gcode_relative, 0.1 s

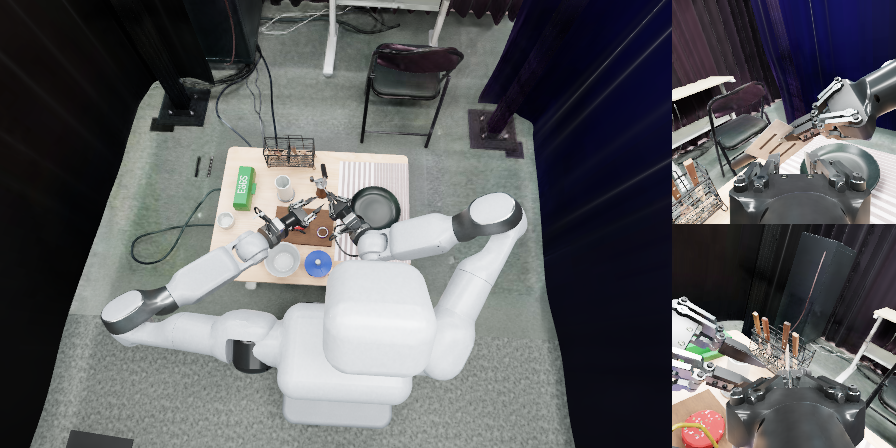R 509 78 255, 77 52 -37, 63 -73 29, 2. L 474 100 252, 70 -63 -33, -71 -68 -20, 31. Camera -21 28 1351, 35 1 -94, 5 -100 1

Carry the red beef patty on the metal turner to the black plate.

T1 G91 G1 X-7.0 Y-4.6 Z-4.2 A-0.5 B-3.1 C3.0 S0.0
T2 G91 G1 X-4.0 Y-0.6 Z0.3 A1.3 B1.5 C-3.8 S33.0
